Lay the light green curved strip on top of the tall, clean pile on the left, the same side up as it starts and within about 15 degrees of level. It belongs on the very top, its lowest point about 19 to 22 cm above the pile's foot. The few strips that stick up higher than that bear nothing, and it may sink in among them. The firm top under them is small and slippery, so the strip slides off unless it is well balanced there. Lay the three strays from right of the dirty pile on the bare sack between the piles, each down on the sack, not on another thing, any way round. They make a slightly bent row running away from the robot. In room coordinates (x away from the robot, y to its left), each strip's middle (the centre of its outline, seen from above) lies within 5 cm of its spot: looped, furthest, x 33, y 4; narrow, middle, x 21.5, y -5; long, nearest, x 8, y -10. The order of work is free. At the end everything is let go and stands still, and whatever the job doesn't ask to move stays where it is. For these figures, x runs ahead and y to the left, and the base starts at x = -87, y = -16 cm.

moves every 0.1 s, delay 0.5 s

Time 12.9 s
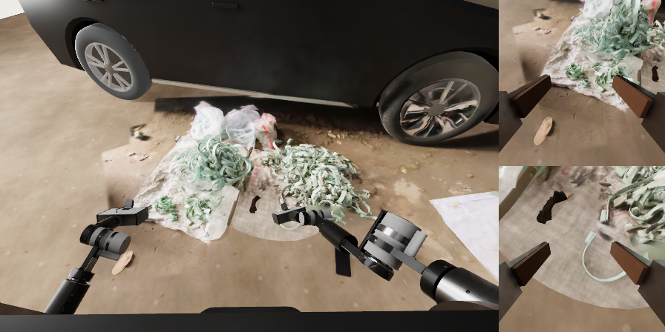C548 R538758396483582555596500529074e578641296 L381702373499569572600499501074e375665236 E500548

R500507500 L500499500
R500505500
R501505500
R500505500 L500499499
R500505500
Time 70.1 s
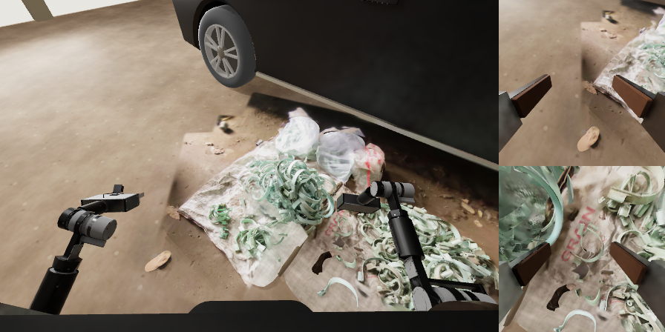C548 R612726377505596526598500481073e612657274 L383679371499569572600499502074e376664241 E500548

hold
hold
hold
hold
hold
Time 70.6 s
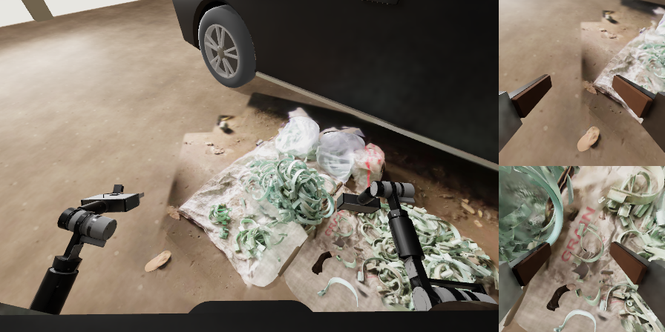C548 R612726377505596526598500481073e612657274 L383679371499569572600499502074e376664241 E500548

hold
hold
hold
hold
hold
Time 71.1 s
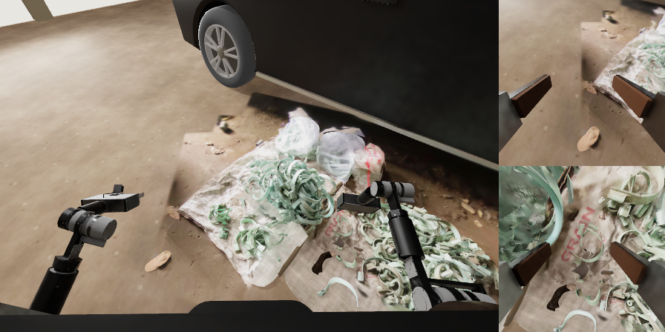C548 R612726377505596526598500481073e612657274 L383679371499569572600499502074e376664241 E500548

done
